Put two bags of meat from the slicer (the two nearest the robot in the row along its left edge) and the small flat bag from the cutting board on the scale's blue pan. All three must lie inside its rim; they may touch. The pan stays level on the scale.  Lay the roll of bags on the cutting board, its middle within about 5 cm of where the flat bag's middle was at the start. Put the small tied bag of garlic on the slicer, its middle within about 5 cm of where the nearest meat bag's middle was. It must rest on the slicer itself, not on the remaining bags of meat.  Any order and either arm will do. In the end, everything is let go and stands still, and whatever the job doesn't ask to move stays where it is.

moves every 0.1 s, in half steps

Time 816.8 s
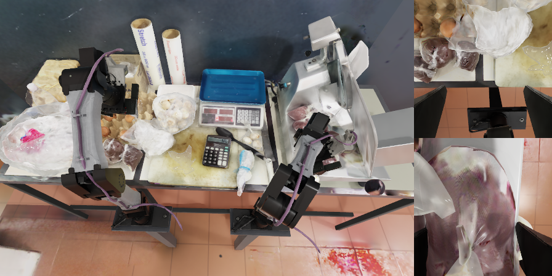C558 R607695340569572499502497400087 L425648368505587549600499491087

R500498500500502498460
R500498500500502498460
R502500500500502498460
R502498500500502498460
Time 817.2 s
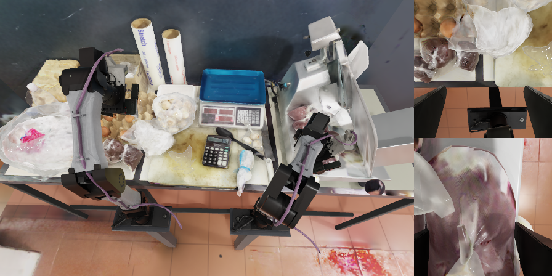C558 R607695340569572499502497400082 L425648368505587549600499491087

R500500500500502498460
R502498500500502498460
R496492501
R492486501
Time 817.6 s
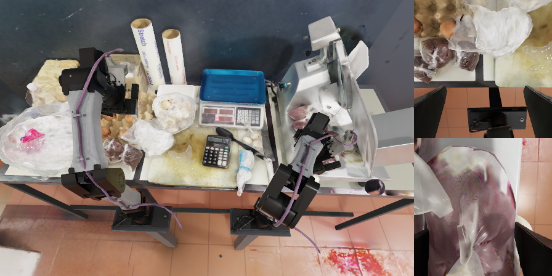C558 R606695340569572498501496400082 L425648368505587549600499491087

R476470500
R463456507
R451438517507500497490
R448422527513502494490
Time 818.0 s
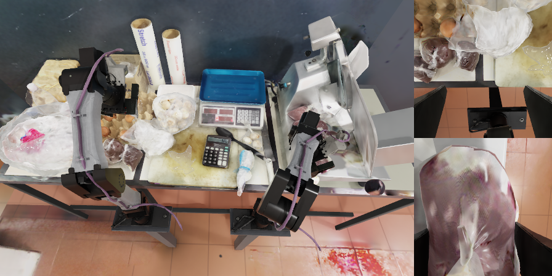C558 R597692336565575493504487401081 L425648368505587549600499491087

R459412532520504489490
R473410534524508485490
R492430529522508485490
R504450525520508487490
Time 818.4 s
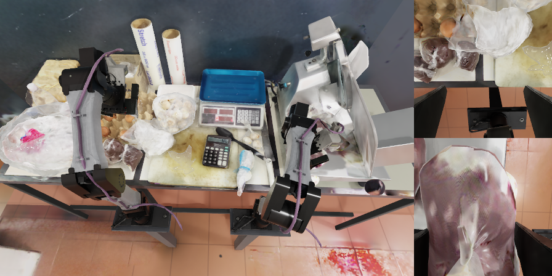C558 R590685338567574495503491400081 L425648368505587549600499491087

R511464520516506488490
R510466516514504490490
R510466518511502492490
R510468518511502492490
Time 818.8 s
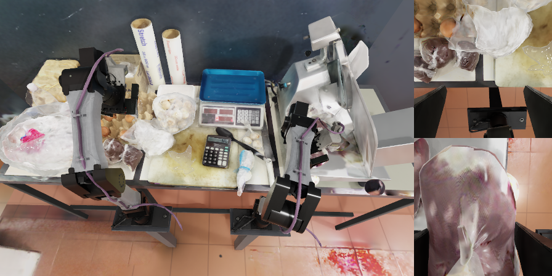C558 R591684339567574495501493400081 L425648368505587549600499491087

R508472513509500493490
R505484507505500495490
R503492505
R501496504
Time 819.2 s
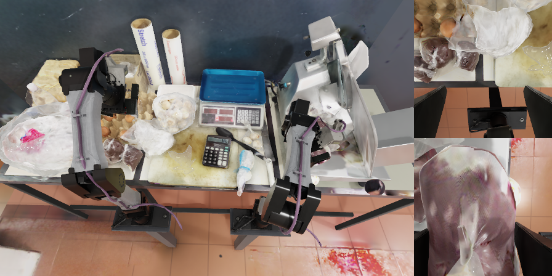C558 R592681340570572497501496400081 L425648368505587549600499491087

hold
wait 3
R478490513502490500490
R454480526502482500490
R423464545502468500490
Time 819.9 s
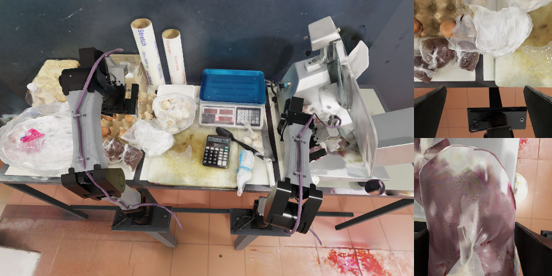C558 R586678344570571504509497401081 L425648368505587549600499491087

R405456557502460500490
R409466586502456498490
R420486604498456498490
R434506620494454497490
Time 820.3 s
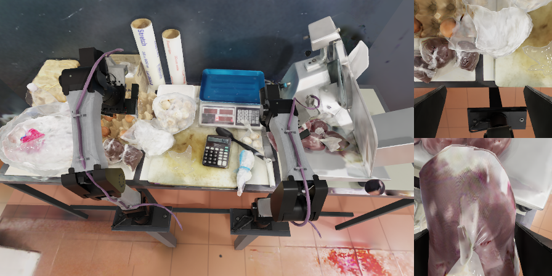C558 R571671360567570526535502406081 L425648368505587549600499491087

R441514629490450497490
R443516629488444496490
R441522629484440496490
R439524629482438495490
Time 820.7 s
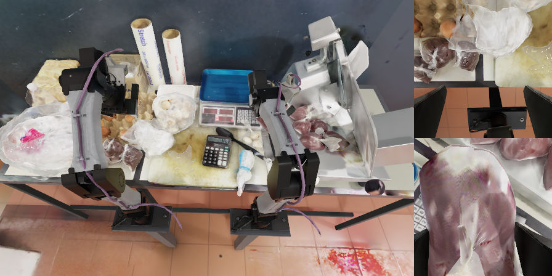C558 R563671384559567545557505418081 L425648368505587549600499491087

R437526630482436495490
R434526632482434495490
R432526634484432496490
R440530637486430496490
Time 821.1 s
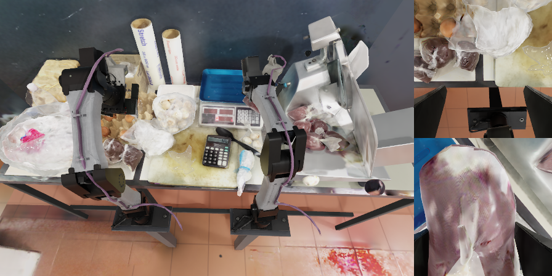C558 R554672409546566559578502437081 L425648368505587549600499491087

R448538638486430496490
R470550639486430496490
R490562640488430496490
R510574627488436498490
